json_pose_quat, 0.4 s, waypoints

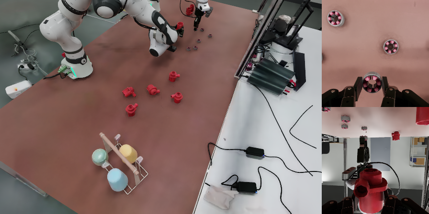R 460 67 197, 8 100 3, -100 8 -2, 45. L 525 321 91, 1 0 -100, 2 -100 0, 36. Camera 853 -1126 859, -22 56 -80, 89 44 6
{"right": {"position": [0.460, 0.067, 0.197], "rotation": [0.535, -0.476, 0.507, 0.481], "gripper": 0.045}, "left": {"position": [0.525, 0.321, 0.091], "rotation": [0.001, -1.000, -0.011, -0.007], "gripper": 0.036}}

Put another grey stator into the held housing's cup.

{"right": {"position": [0.461, 0.070, 0.179], "rotation": [0.536, -0.475, 0.515, 0.471], "gripper": 0.006}, "left": {"position": [0.502, 0.277, 0.141], "rotation": [-0.003, -1.000, -0.021, -0.001], "gripper": 0.000}}
